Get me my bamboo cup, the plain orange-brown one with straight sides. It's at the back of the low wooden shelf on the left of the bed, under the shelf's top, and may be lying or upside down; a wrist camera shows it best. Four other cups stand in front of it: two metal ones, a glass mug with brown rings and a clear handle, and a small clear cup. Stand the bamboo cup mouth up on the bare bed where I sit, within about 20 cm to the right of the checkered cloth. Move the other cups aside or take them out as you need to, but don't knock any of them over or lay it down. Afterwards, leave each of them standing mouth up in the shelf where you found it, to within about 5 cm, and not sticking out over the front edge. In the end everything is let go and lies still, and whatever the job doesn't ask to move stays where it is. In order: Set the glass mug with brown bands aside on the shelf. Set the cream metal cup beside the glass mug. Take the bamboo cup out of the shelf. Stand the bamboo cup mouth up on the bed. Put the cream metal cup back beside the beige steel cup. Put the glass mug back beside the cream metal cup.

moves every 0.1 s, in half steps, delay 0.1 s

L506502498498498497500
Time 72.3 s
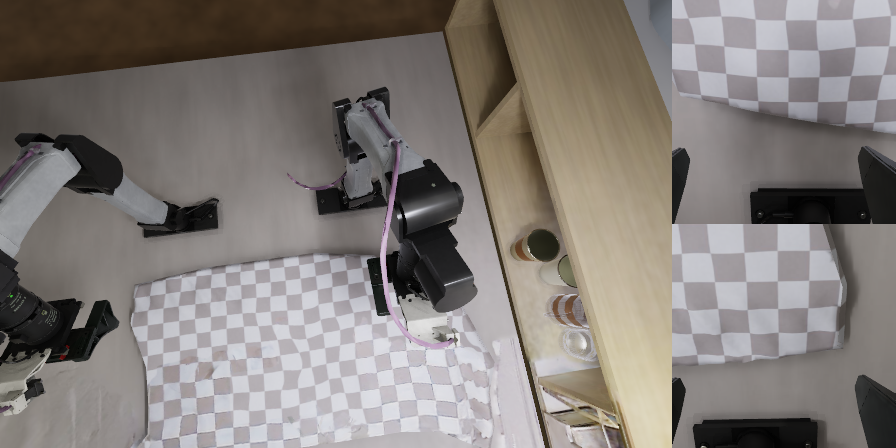C577 R392662236507588454401500486087 L538661257508588454401502486087

L512504499494494495500
L527508496487486487500
L538504503478478481500
L548502511473470475500
L553502514472466473500
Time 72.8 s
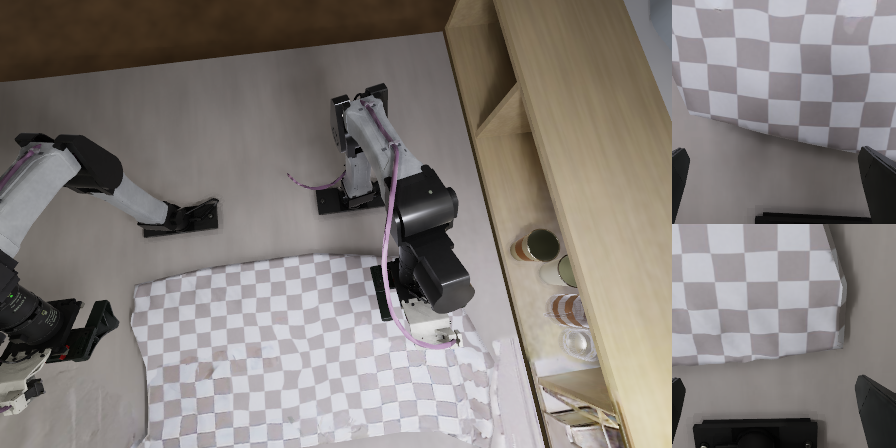C577 R392662236507588454401500486087 L543665254520581444403509477087

L558506514472464473500
L561510514475464474500
L561510514475462474500
L561510514475462474500
L562508516472462473500
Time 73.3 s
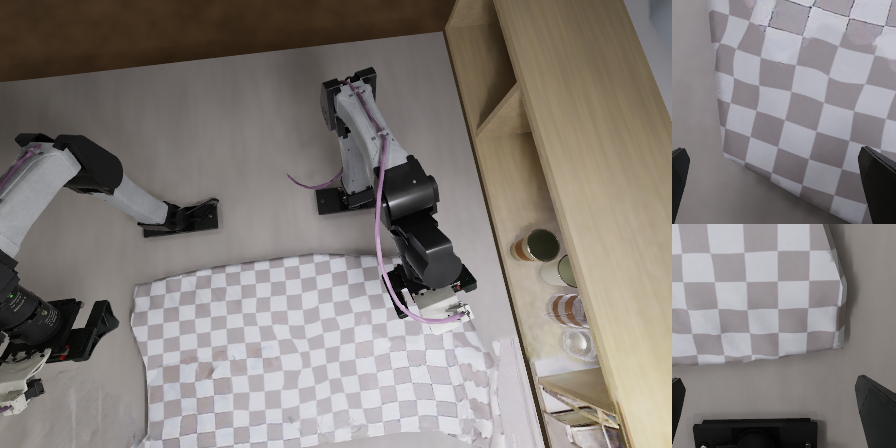C577 R392662236507588454401500486087 L553668253543565437411518459087

L563508518475462474500
L561510519475460474500
L561510519475460474500
L560512520473460475500
L561510521473462475500
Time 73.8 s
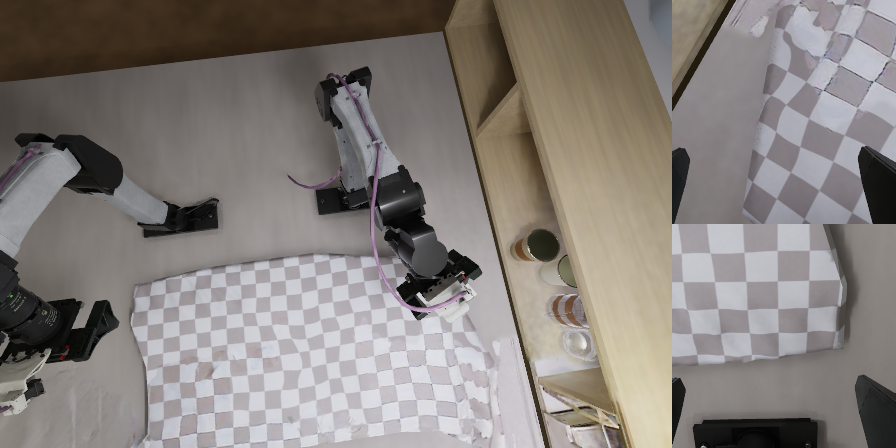C577 R392662236507588454401500486087 L564672251566541437425522437087

L561510521473460475500
L559512523476460475500
L559514523479462476500
L559520523480462477500
L560528520483462478500
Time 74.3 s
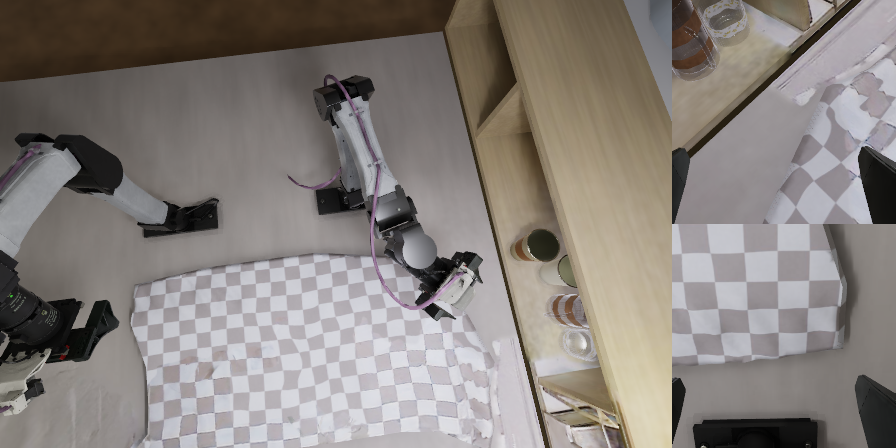C577 R392662236507588454401500486087 L576673251583513446445515418087

L558532521484462477500
L555532520488462479500
L549532522493466483500
L541526521497472488500
L532520519498476489500
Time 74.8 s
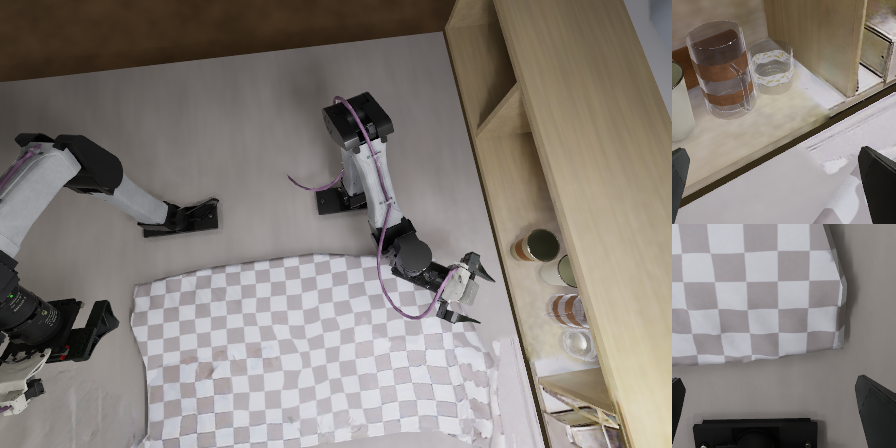C577 R392662236507589454401500486087 L586677252593490465465507406087

L527516515496480491500
L525516515497482492500
L523516513500484493500
L521512513500486493500
L520512511498486494500
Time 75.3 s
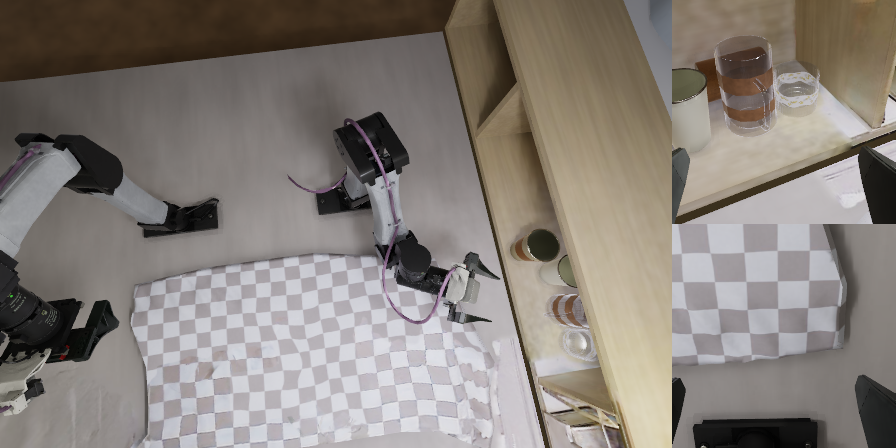C577 R392662236507589454401500486087 L590678253595483474474503404087

L518512509498486494500
L515510507501490497500
L510504508503492498500
L507494507501494497500
L506492505
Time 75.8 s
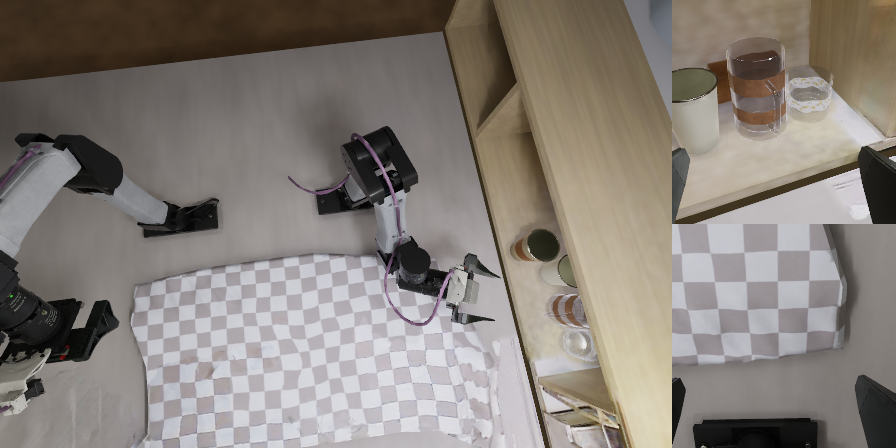C577 R392662236507589454401500486087 L592680253596480478478502402087

L507494503
L507494503
L507494503
L507492503
L505492504
L505492504
L505492504
L505492504
L507492503
L508494502499492498500
L507496500498488501500
L514500495499476503500
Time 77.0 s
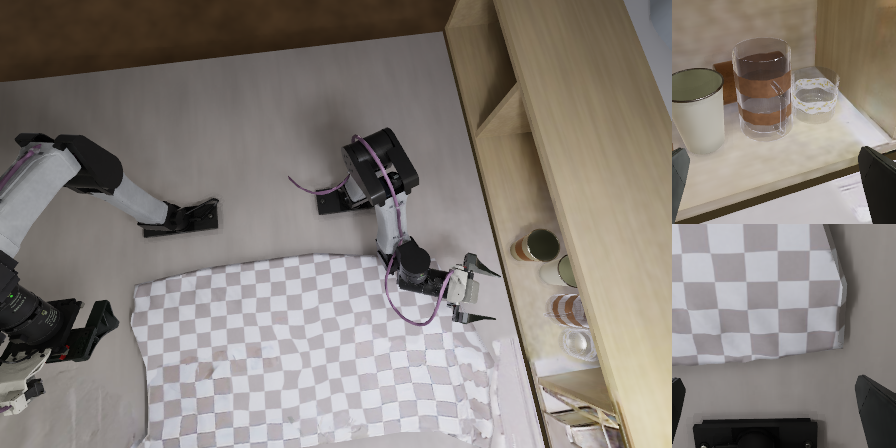C577 R392662236507589454401500486087 L593682254597481483483503402087

L517498493498466504500
L520504494499460506500
L512508497500460507500
L509504499500464507500
L506506498501466509500
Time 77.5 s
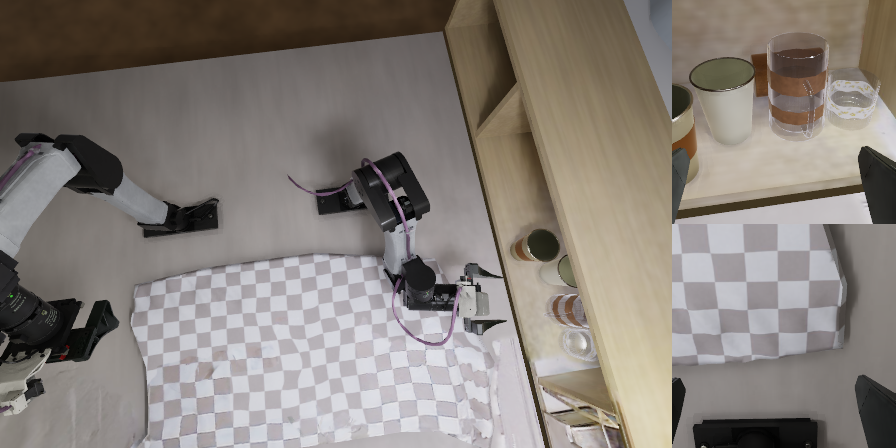C577 R392662236507589454401500486087 L597683254599483504504502400087

L505504497501468509500
L507504495501472512500
L502502496500482507500
L498500497499490506500
L495496493
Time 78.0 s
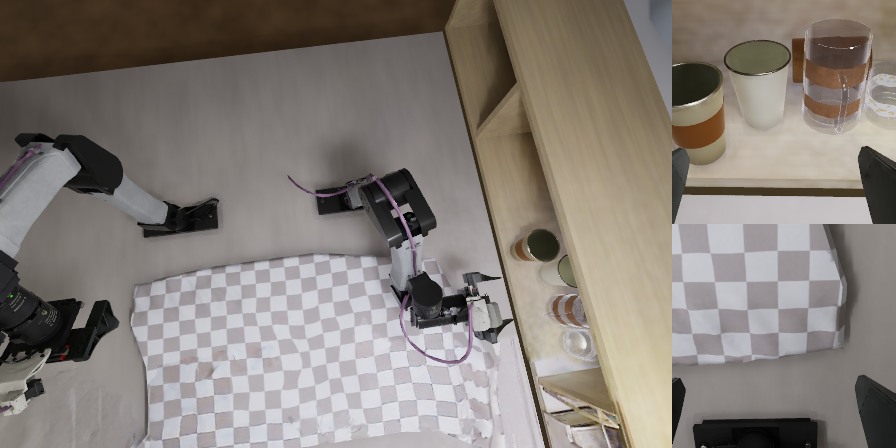C577 R392662236507589454401500486087 L598685255597489519520504402087

L498492489
L498490487
L497490485
L497490485
L497490485
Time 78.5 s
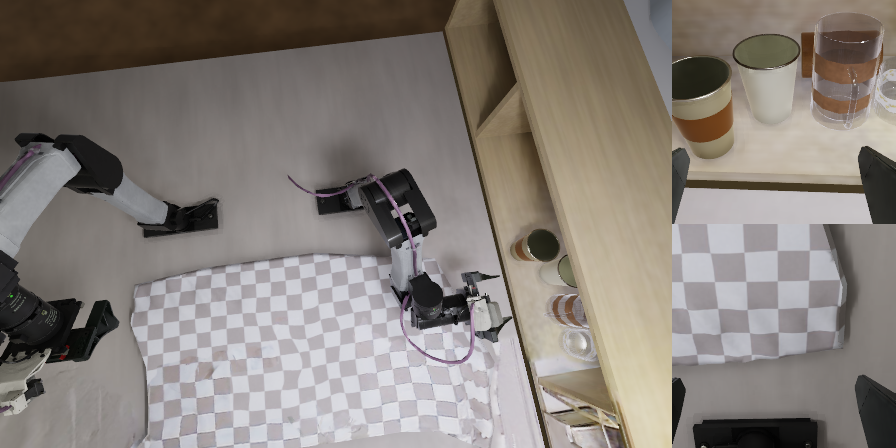C577 R392662236507589454401500486087 L598685255597490521521504402087

L497490485
L497490485
L497490485
L498492487
L499496491
L499500496
hold
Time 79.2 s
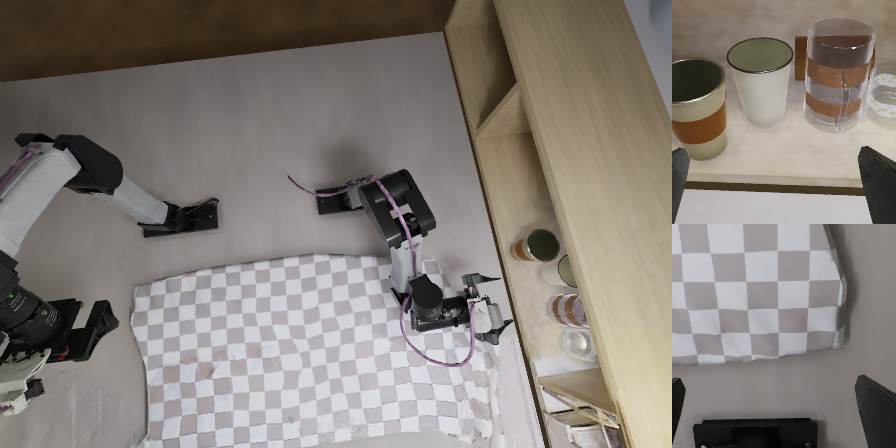C577 R392662236507589454401500486087 L598684253597490520521503402087

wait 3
L510512493
L520522494
L539540490499504503500
L554550487495506503500
L560546488488506501500
L562548484483508500500
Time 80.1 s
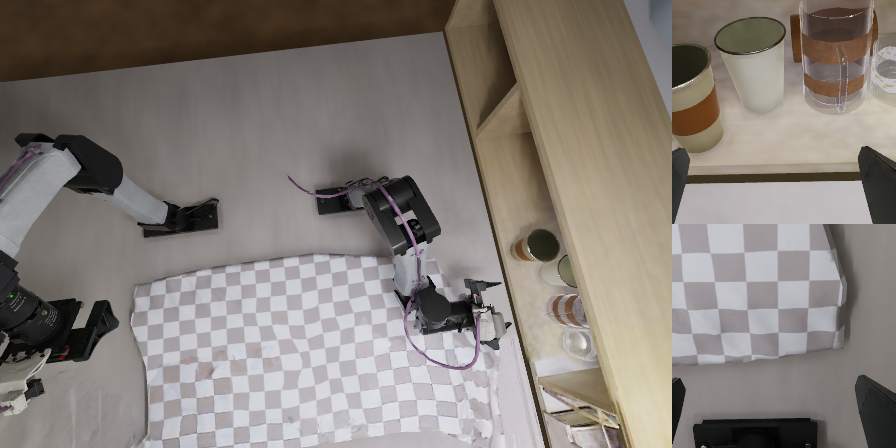C577 R392662236507589454401500486087 L605694251598494518519510402087

L564552480484510501500
L567556481486510500500
L550536488484508499500
L549538486488506501500
L555542484489506502500
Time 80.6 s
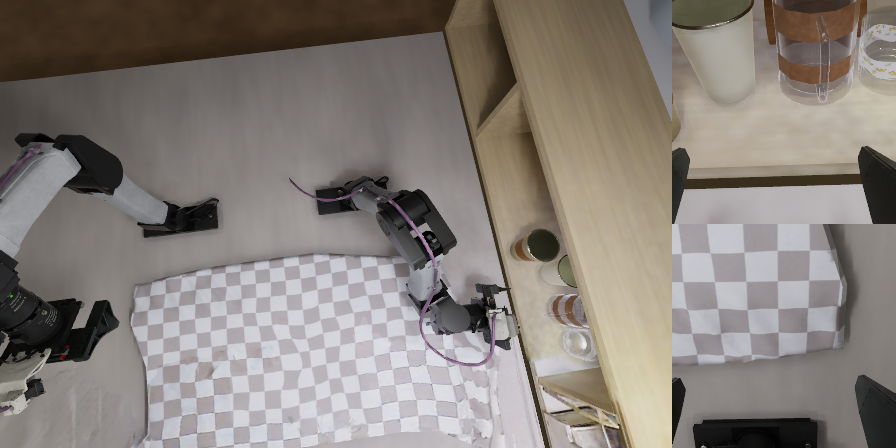C577 R392662236507589454401500486087 L614705247599497515515507401087

L568554485489506502500
L550542495491506501500
L549536493491506501500
L548530492491506501500
L553534493492504503500
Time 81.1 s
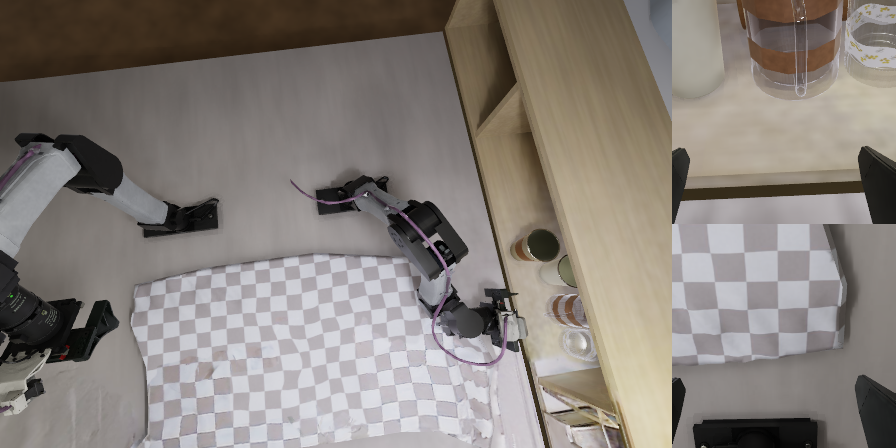C577 R392662236507589454401500486087 L624714245599500512512506401087

L548536499495504503500
L539526500494504502500
L534514503493502500500
L532508505
L532506507
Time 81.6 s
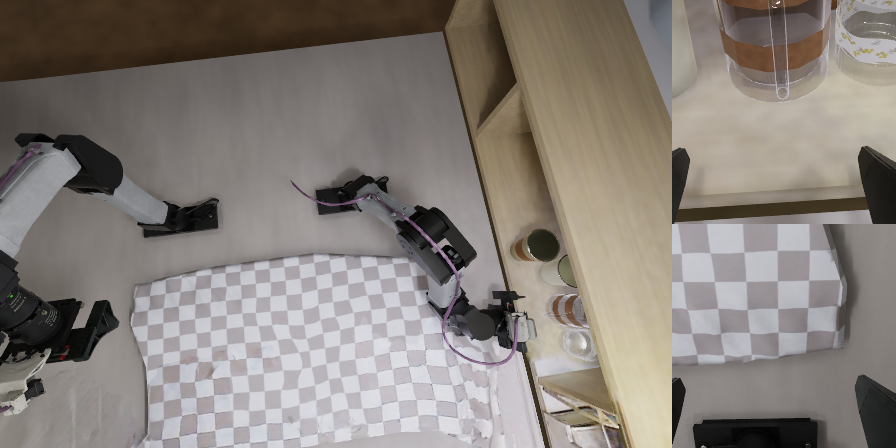C577 R392662236507589454401500486087 L629719244599501510510505401087

L530506511497500499500
L528508512
L527508511
L527508511
L521506510
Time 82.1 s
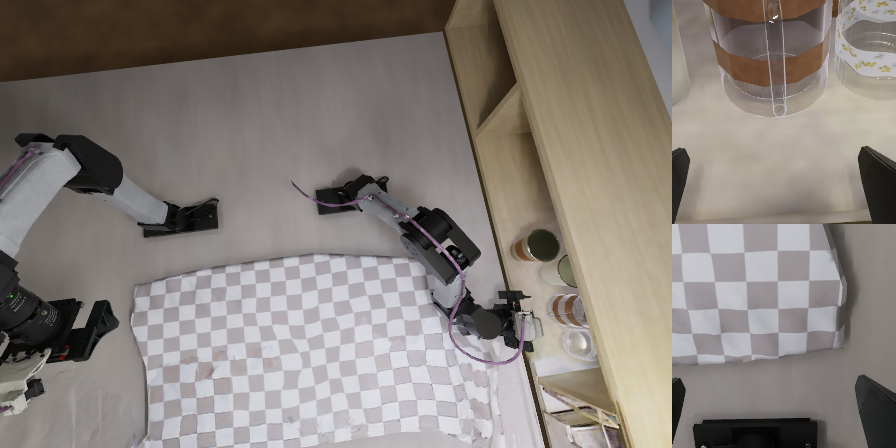C577 R392662236507589454401500486087 L633719244599501510510504401087

L517504510
L511504509
L511504509
L511504509
L511504509
L511504512
L511504512
L510504510
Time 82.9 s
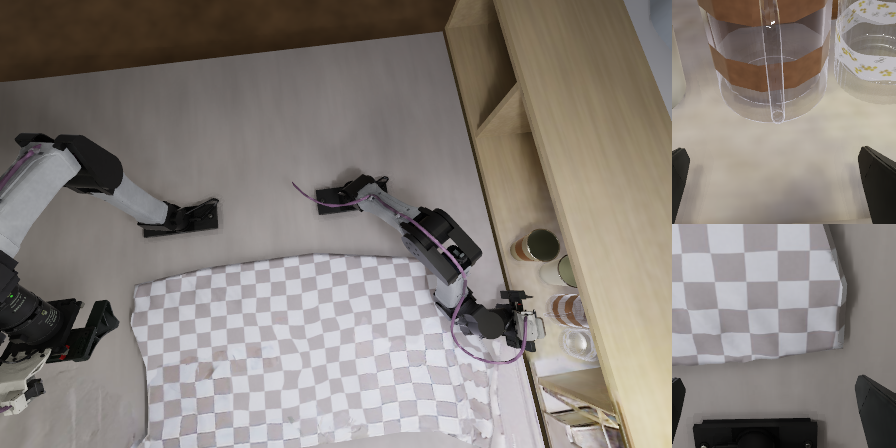C577 R392662236507589454401500486087 L634719245599501510510504401087

L507504507
L506504505
L506504505
L506502505
L505502507
L505500507
L505500507
L505500507
L505500507
L505500507
L503500505
hold
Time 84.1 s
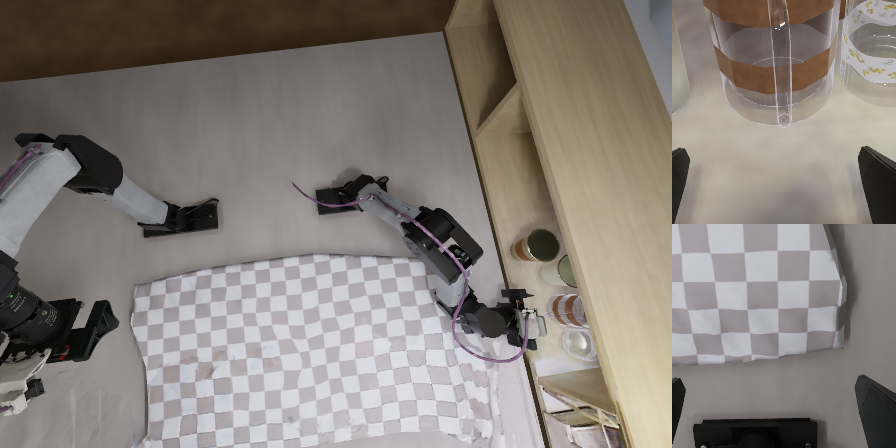C577 R392662236507589454401500486087 L635720246599501511510504401087

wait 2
L507500500
L516500501
L537498501
L553498503
L560498503
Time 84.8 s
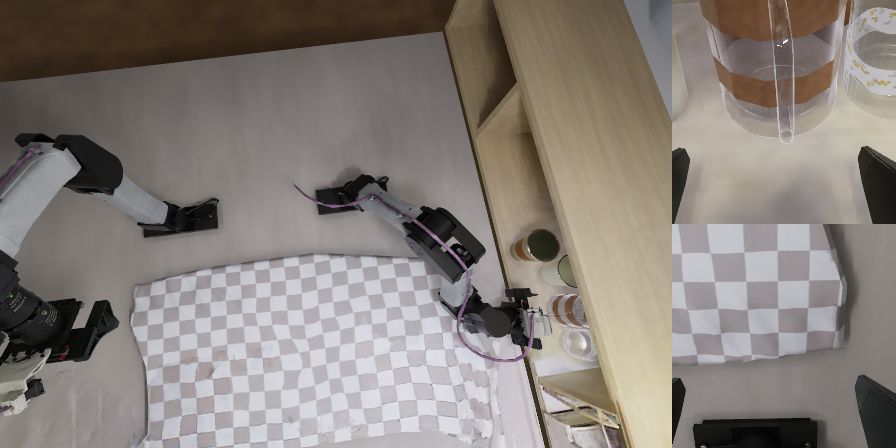C577 R392662236507589454401500486087 L641720246599502511511504401087

L557498502
L538498498
L531500496
L531500496
L529502497
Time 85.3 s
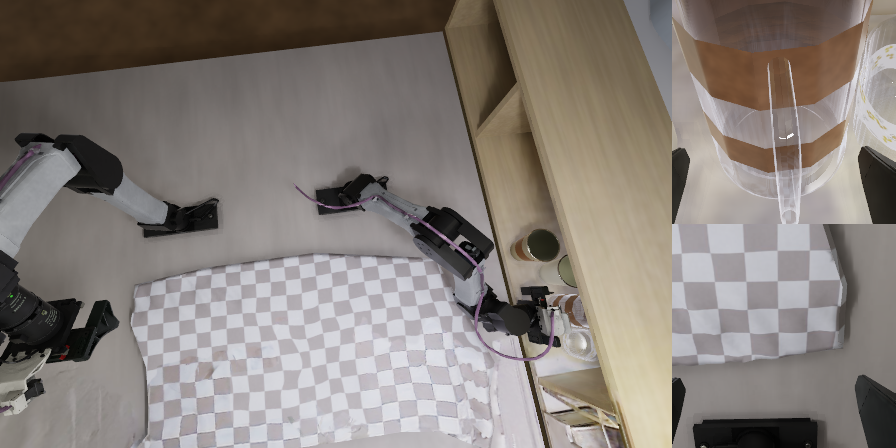C577 R392662236507589454401500486087 L650720247599502511511504401087

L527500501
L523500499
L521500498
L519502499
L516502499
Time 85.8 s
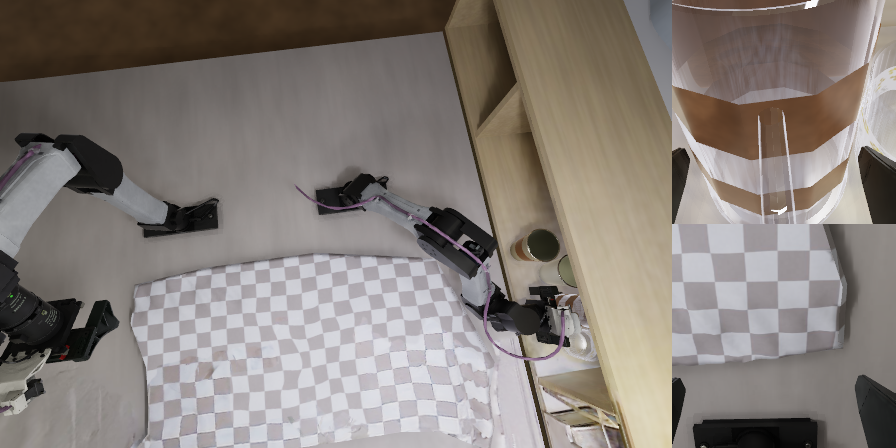C577 R392662236507589454401500486087 L654719247599502511511504401087

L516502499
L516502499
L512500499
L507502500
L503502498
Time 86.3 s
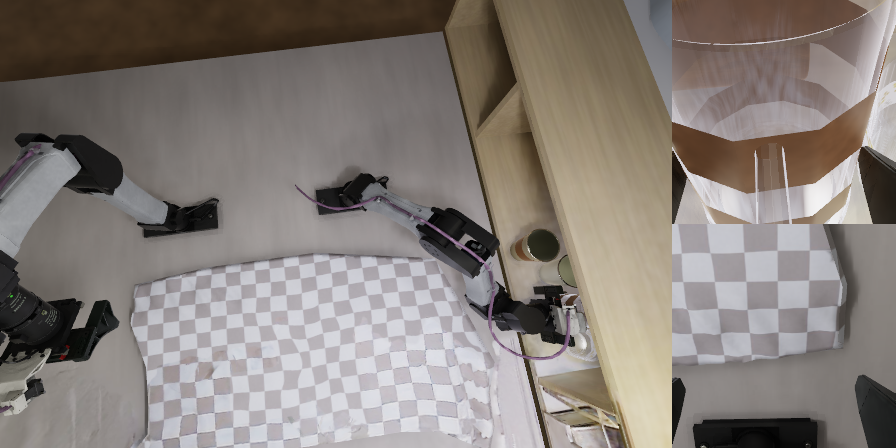C577 R392662236507589454401500486087 L656720248599502511511504401087

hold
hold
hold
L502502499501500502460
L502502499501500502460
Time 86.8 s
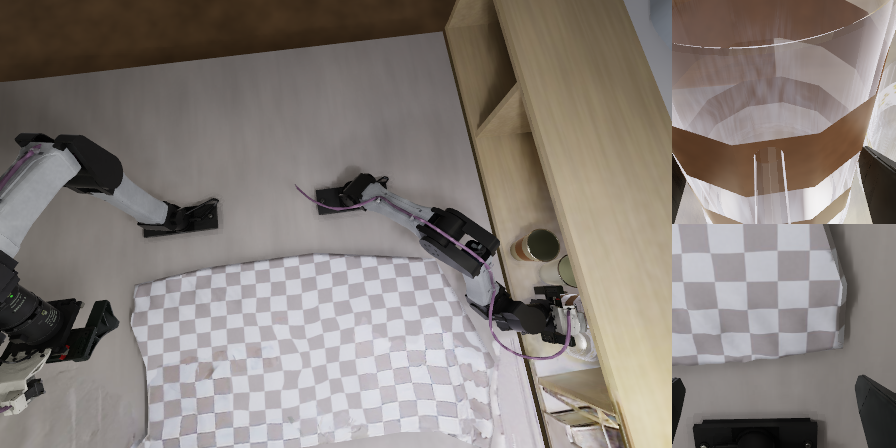C577 R392662236507589454401500486087 L657720247599502510510504401079

L500500500500500500460
L500500500500500500460
L500500500500500500460
L502490496499500498490
L507478493497500495490
L488468493494500495490
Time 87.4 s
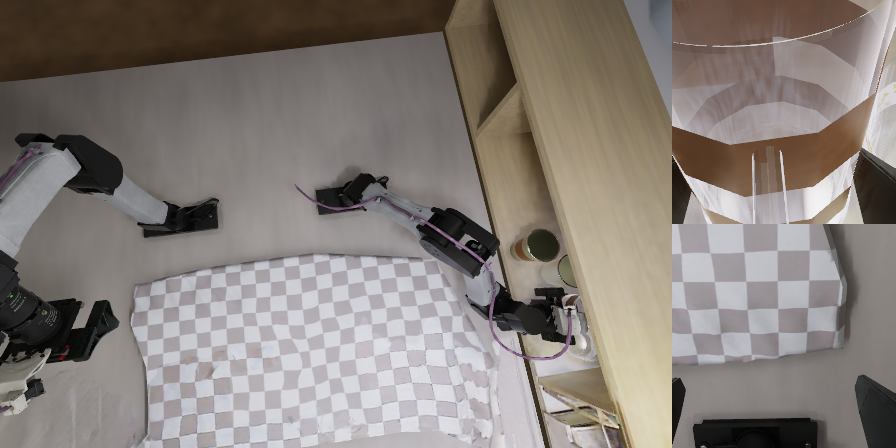C577 R392662236507589454401500486087 L657720247599502510510504401079

L468458493493500493490
L440458500494500495490
L415456507
L406456504
L403452503497498495490
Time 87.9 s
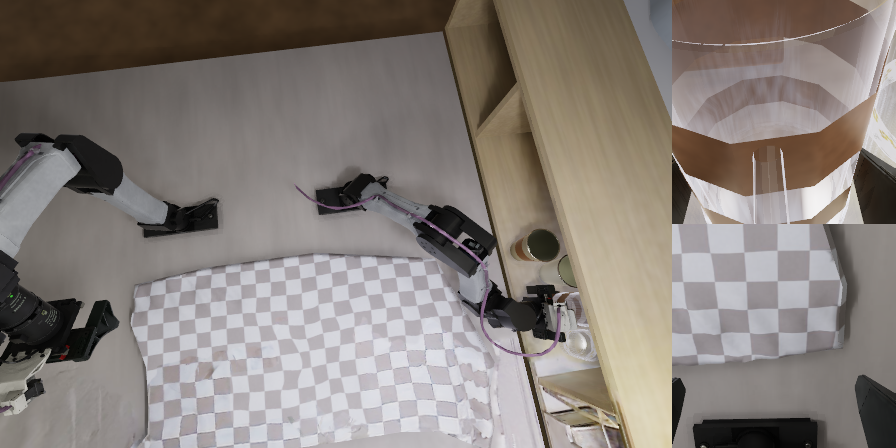C577 R392662236507589454401500486087 L648720249600502509509503400079

L402450509497496495490
L406448511497496495490
L405448514497494495490
L405444514497494495490
L406444516497494495490
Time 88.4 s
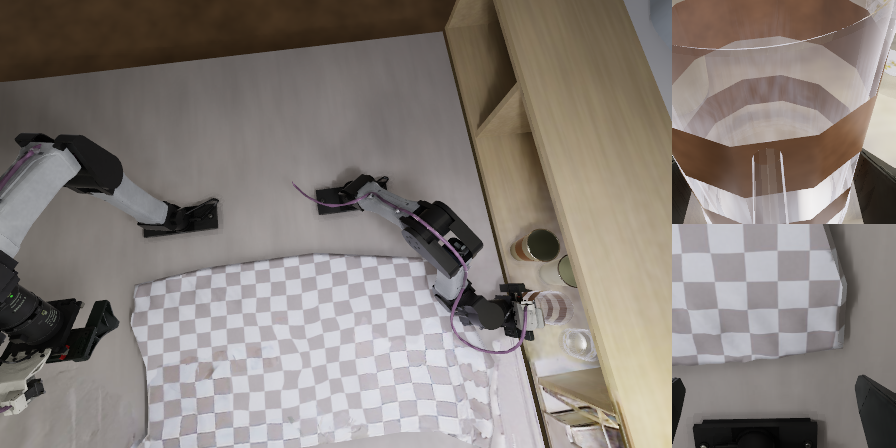C577 R392662236507589454401500486087 L628720250600504509508506401079

L406442516495496493490
L406440518494494495490
L409440519494494495490
L414436530492494491490
L417436542489494491490
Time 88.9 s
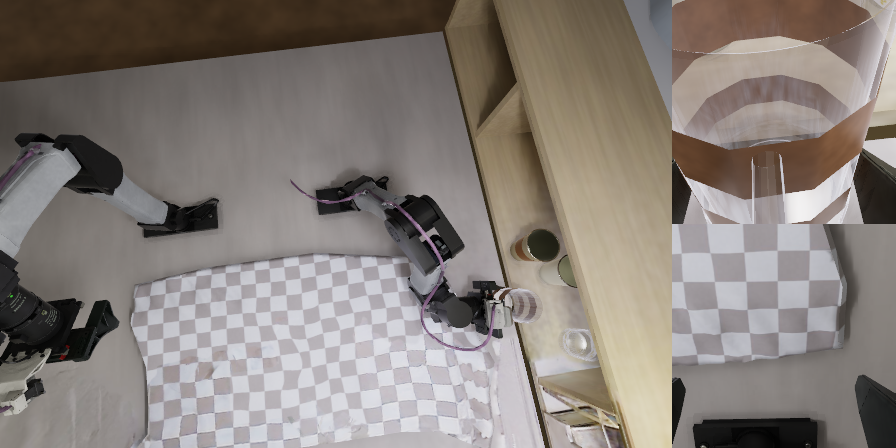C577 R392662236507589454401500486087 L612718251600505507507508401079

L441442541490494492490
L461446556491494494490
L472448572491498494490
L478452564490498492490
L495452564489502491490
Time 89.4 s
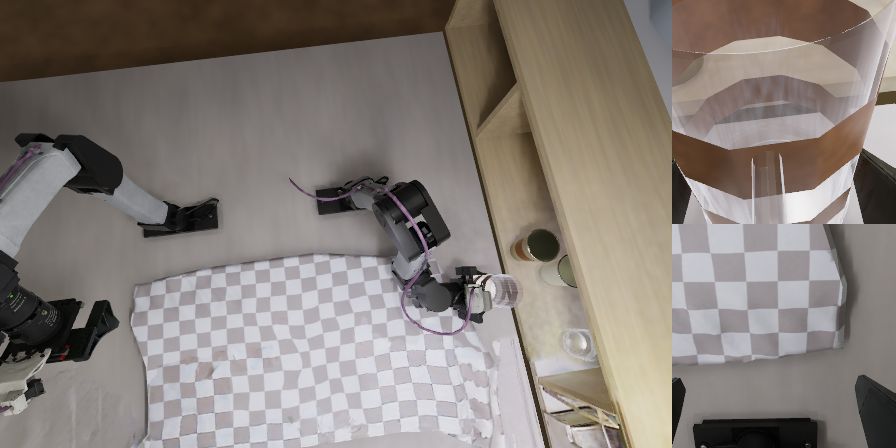C577 R392662236507589454401500486087 L603716262600505509508509401079

L510458571490504492490
L515462586491504494490
L510458556490504492490
L509458549490508492490
L511460555492510491490
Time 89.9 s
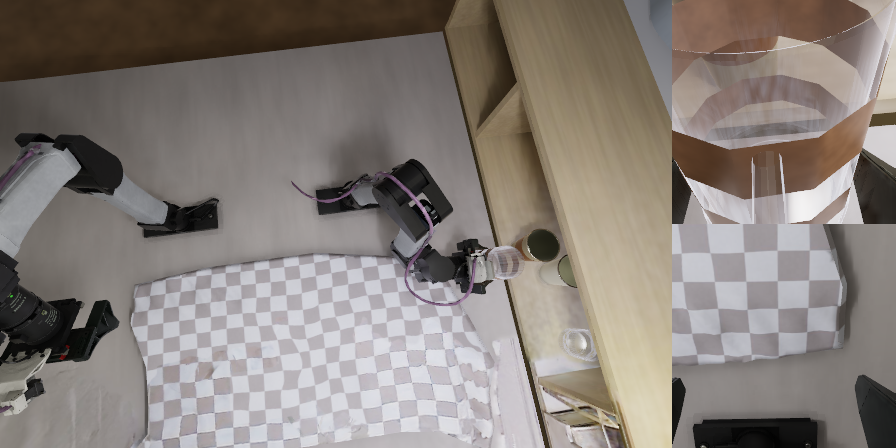C577 R392662236507589454401500486087 L606716278600506508507509401079

L515458572490510490490
L511460555490508490490
L509460549492510491490
L512460553492512491490
L515458568492512488490
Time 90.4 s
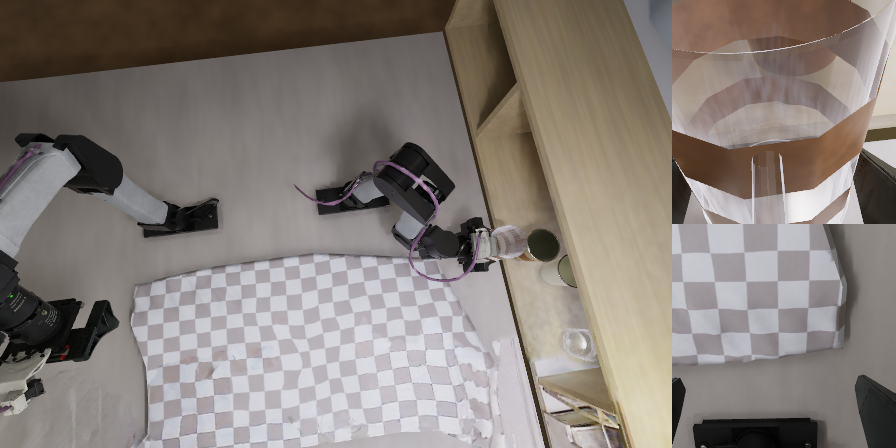C577 R392662236507589454401500486087 L610716293600507506506507400079

L509462549492510488490
L508462543493514490490
L509458549494516487490
L515456565494514487490
L509460545494512487490
